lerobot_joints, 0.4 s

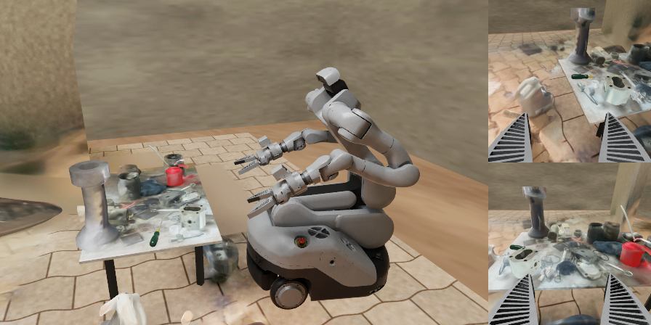R joints -119 -1 5 -162 2 -26 5, 364 -230 199, 92 5 -38, 7 -100 2, 119. L joints 109 3 -12 -172 -8 54 -8, 362 226 201, 85 -10 -51, -12 -99 1, 119. Base. Camera 533 1506 863, -11 -93 -34, -99 11 0
{"right_j1.pos": -118.8, "right_j2.pos": -1.0, "right_j3.pos": 5.0, "right_j4.pos": -162.1, "right_j5.pos": 1.6, "right_j6.pos": -25.6, "right_j7.pos": 5.1, "right_grip.pos": 99, "left_j1.pos": 108.6, "left_j2.pos": 2.9, "left_j3.pos": -12.0, "left_j4.pos": -172.4, "left_j5.pos": -8.5, "left_j6.pos": 54.4, "left_j7.pos": -8.4, "left_grip.pos": 99, "forward.pos": 0.0, "left.pos": 0.0, "turn_left.pos": 0.0}

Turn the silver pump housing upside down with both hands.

{"right_j1.pos": -111.4, "right_j2.pos": -3.6, "right_j3.pos": 1.4, "right_j4.pos": -159.8, "right_j5.pos": -0.3, "right_j6.pos": -32.6, "right_j7.pos": 4.8, "right_grip.pos": 66, "left_j1.pos": 87.8, "left_j2.pos": 9.6, "left_j3.pos": -11.3, "left_j4.pos": -172.1, "left_j5.pos": -15.6, "left_j6.pos": 78.9, "left_j7.pos": -6.6, "left_grip.pos": 80, "forward.pos": 0.0, "left.pos": 0.0, "turn_left.pos": 0.0}
